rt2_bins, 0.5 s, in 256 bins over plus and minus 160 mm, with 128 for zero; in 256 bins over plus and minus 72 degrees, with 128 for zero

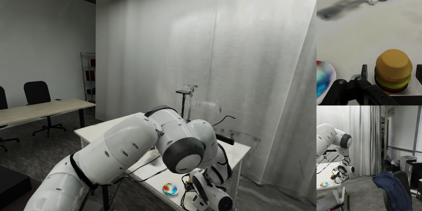R 603 -263 34, 77 48 -41, 53 -85 -1, 75. Camera -262 -370 722, 91 34 -25, 35 -94 0

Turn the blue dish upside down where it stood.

0 105 114 134 131 130 126 38
